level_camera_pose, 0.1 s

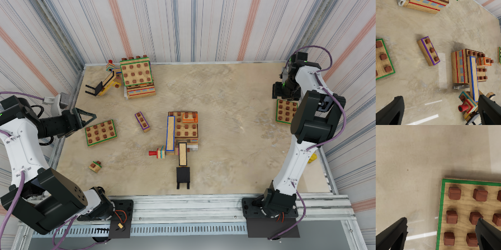R 420 775 579, 9 97 22, 98 -5 -17, 62. L -350 615 369, 53 63 57, 77 -64 -2, 69. Camera 845, -1 87 49, 100 1 0
R605694395509597522598495483062 L413654342553563557577436498069

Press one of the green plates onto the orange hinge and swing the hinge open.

R610689391506596526598499482063
